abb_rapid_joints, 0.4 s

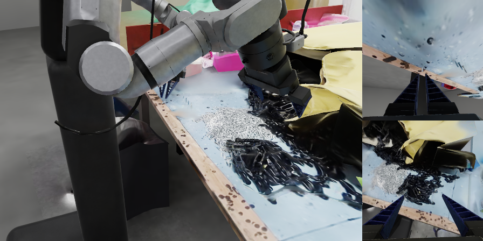R joints 3 -22 -16 -128 -37 87 -104, 349 -306 216, 56 17 -81, 28 -96 0, 103. L joints -40 42 -56 -58 87 72 37, 249 217 27, -33 -28 -90, 65 -76 -1, 17. Camera -117 -840 556, 33 80 -50, 93 -38 0
T_ROB_R: MoveAbsJ [2.9,-22.0,-16.2,-128.4,-36.9,86.6,-103.8], vmax, fine, tool0;
T_ROB_R: g_MoveTo 103.4;
T_ROB_L: MoveAbsJ [-39.7,42.4,-55.8,-58.4,87.2,72.1,37.1], vmax, fine, tool0;
T_ROB_L: g_MoveTo 17.4;

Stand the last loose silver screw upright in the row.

T_ROB_L: MoveAbsJ [-39.9,40.6,-56.0,-55.6,86.8,71.7,38.7], vmax, fine, tool0;
T_ROB_L: g_MoveTo 18.0;
